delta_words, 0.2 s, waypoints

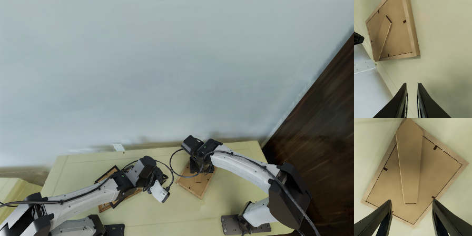R 97 733 299, 0 99 17, 100 0 1, 54. L -67 746 257, 58 76 30, -55 63 -54, 16. Camera 822, -1 77 64, 100 1 0

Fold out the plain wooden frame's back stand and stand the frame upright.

R left 4 up 4 away 7 tipaway 1 cw 1 open 1 L right 33 down 5 away 4 tipaway 9 cw 4 tipleft 2 close 16
